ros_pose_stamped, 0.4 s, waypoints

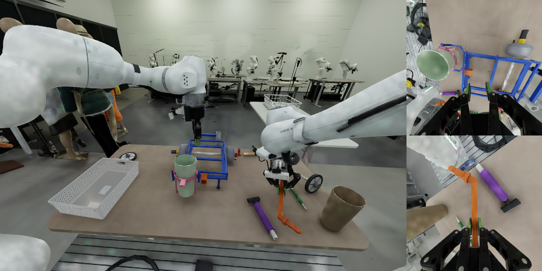R 354 -332 83, -23 -18 -96, 41 87 -27, 15. L 494 30 222, -10 -4 -99, 98 19 -11, 42. Camera -102 -27 571, 88 4 -47, 6 -100 1
right_pose: {position: {x: 0.3541, y: -0.3316, z: 0.0829}, orientation: {x: -0.224, y: -0.963, z: 0.116, w: 0.092}}
right_gripper: {position: 0.0149}
left_pose: {position: {x: 0.4937, y: 0.0301, z: 0.2224}, orientation: {x: -0.634, y: -0.772, z: 0.048, w: 0.026}}
left_gripper: {position: 0.0417}

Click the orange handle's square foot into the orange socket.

right_pose: {position: {x: 0.3394, y: -0.2820, z: 0.1184}, orientation: {x: -0.467, y: -0.862, z: 0.003, w: 0.195}}
right_gripper: {position: 0.0006}
left_pose: {position: {x: 0.5503, y: -0.0019, z: 0.1400}, orientation: {x: -0.695, y: -0.719, z: 0.009, w: 0.005}}
left_gripper: {position: 0.0419}
